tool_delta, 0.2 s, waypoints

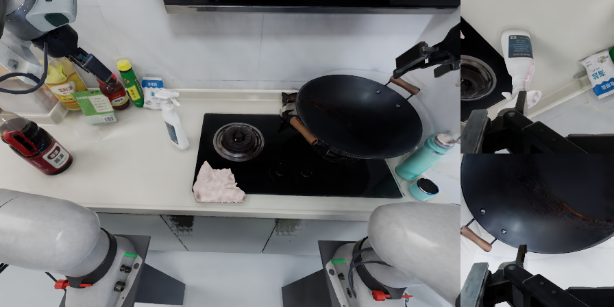R 429 295 441, 5 87 49, -100 4 2, 88. L -339 322 487, 12 92 36, -82 -11 56, 88. Camera 687, -1 81 59, 100 1 0

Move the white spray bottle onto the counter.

L463488522511511540500
